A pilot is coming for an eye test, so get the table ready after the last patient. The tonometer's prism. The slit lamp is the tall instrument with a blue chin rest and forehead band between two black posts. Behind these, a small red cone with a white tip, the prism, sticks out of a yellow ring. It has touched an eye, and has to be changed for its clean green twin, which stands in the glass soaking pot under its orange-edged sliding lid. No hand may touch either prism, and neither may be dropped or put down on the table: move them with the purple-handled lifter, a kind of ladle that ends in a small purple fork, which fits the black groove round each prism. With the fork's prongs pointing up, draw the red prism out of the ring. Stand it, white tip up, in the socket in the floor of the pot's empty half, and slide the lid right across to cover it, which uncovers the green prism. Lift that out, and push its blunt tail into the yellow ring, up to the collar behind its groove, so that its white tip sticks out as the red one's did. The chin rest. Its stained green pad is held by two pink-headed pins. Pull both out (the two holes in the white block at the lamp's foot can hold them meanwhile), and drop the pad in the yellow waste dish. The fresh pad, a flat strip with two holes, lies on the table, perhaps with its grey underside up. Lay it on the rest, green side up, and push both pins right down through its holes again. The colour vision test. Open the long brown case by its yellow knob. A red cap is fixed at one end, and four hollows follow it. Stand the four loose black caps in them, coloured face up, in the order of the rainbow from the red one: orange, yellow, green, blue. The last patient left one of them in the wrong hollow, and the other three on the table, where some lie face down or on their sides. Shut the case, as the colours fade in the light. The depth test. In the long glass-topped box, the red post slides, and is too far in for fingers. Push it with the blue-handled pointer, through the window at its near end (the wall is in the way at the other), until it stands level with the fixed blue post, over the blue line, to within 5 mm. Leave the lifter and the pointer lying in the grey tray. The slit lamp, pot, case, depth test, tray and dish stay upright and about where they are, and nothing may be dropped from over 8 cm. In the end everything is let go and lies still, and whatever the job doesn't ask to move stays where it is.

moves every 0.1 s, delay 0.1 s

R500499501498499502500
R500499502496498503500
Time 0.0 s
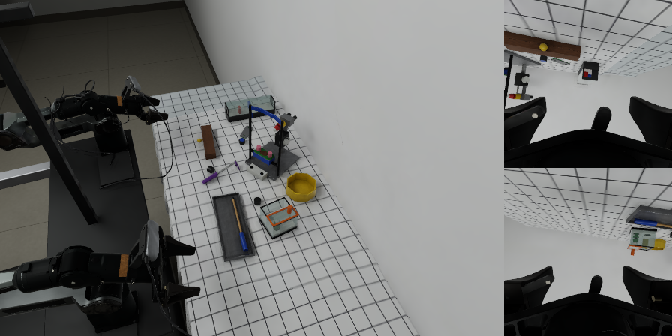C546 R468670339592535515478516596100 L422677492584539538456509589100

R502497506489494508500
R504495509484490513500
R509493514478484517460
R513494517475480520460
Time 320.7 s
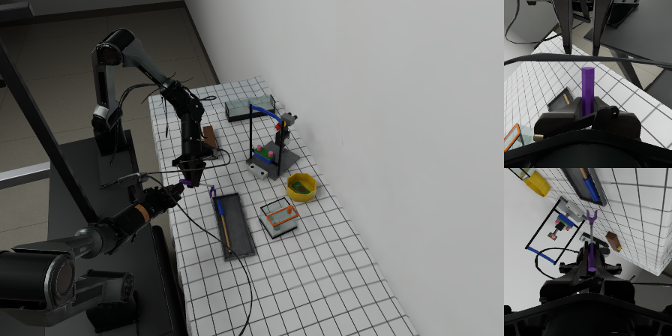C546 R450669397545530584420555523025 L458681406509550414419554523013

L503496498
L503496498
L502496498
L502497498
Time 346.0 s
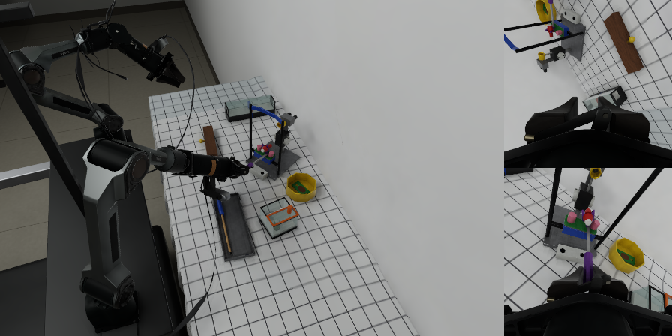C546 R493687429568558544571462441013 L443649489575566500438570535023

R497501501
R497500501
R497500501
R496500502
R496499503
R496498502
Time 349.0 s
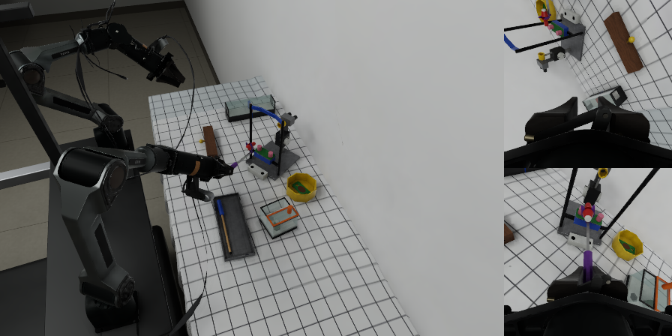C546 R482680422564563545575464444013 L443649489575566500438570535023

R505488500502502497490
R503492502
R501495503
R500497503
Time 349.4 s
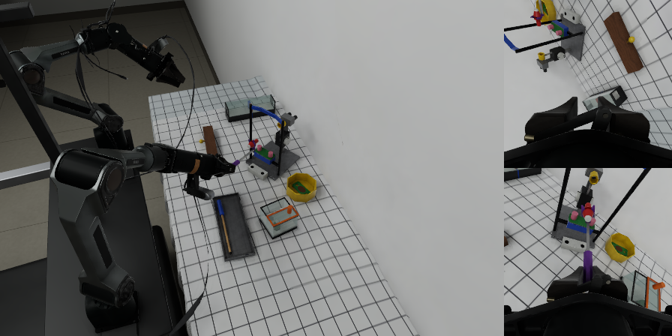C546 R484677421566561544573462442013 L443649489575566500438570535023

R500498502
hold
hold
hold
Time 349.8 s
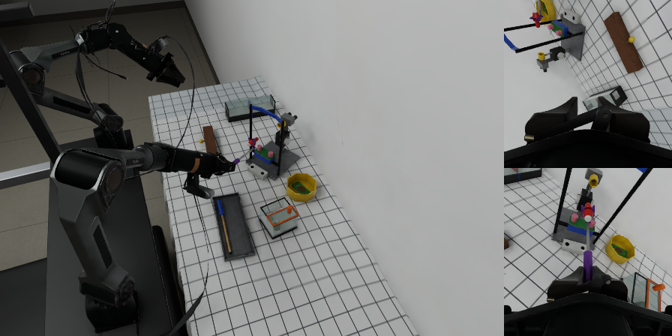C546 R484677422566560544572463442013 L443649489575566500438570535023

hold
R499495500501498499490
R497491500501496498490
R493480500502491494490
R488473500501486492490
R484467500500482489490
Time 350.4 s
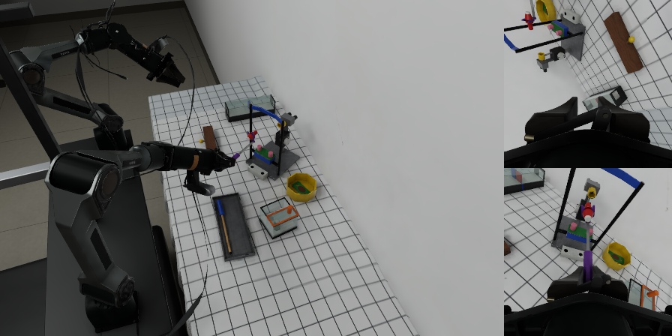C546 R483671422567555549573461444013 L443649489575566500438570535023

R482464500500479487490
R481466501498478485490
R480468502497477484490
R481472504495478483490
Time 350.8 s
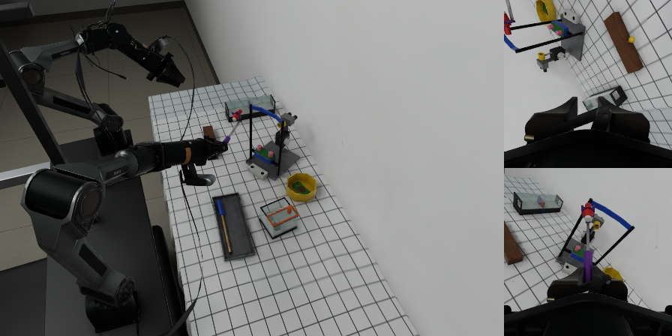C546 R478656424562544565577451459013 L443649489575566500438570535023

R482475504494478482490
R485479505492479482490
R487483505490480481490
R490487505488482481490
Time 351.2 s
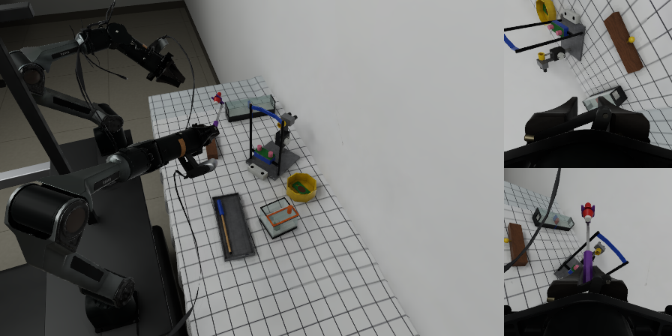C546 R473646426553535577573435480013 L443649489575566500438570535023

R493487506488483481490
R497487508488483481490
R500489508487484480490
R502491509486484480490
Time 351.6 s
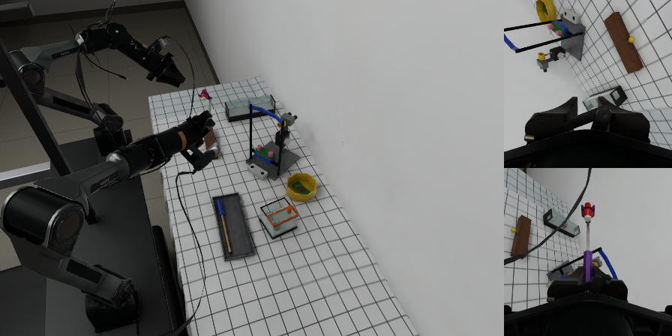C546 R471641428545534583560420501013 L443649489575566500438570535023

R503494510486484480490
R505497511485484480490
R507501512485484480490
R510504512485484481490
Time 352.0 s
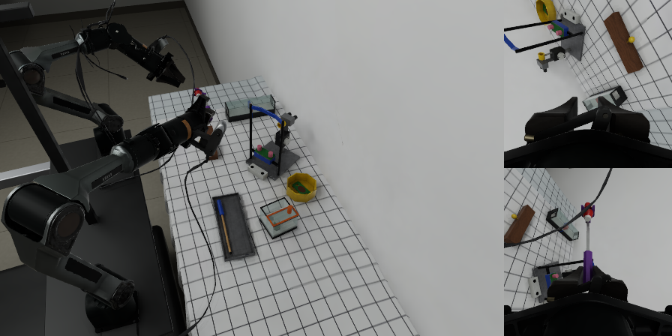C546 R472635431538535586538410521013 L443649489575566500438570535023

R512506512485485482490
R515508510484486483490
R517511508483486482490
R521515504481487482490
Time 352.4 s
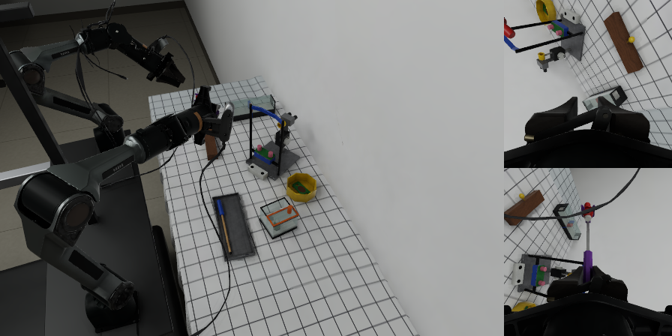C546 R476634435532540586514408538013 L443649489575566500438570535023

R523518501480487483490
R527521496478489484490
R530523493477490484490
R533525488476491485490
